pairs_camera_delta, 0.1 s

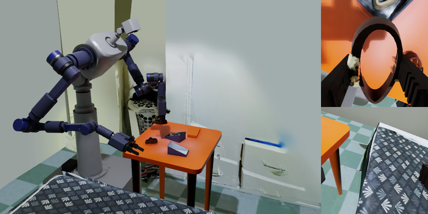R -111 228 1550, 88 45 -17, -22 7 -97, 82. L 7 86 1924, 1 94 33, 8 33 -94, 37. Camera 858, 0 -94 -34

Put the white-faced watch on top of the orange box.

R: position x=+0 y=-1 z=-2 rotation rx=-0.1 ry=+0.0 rz=+0.0 | L: position x=+78 y=+0 z=+8 rotation rx=-0.8 ry=-19.0 rz=-7.7 grip=-12
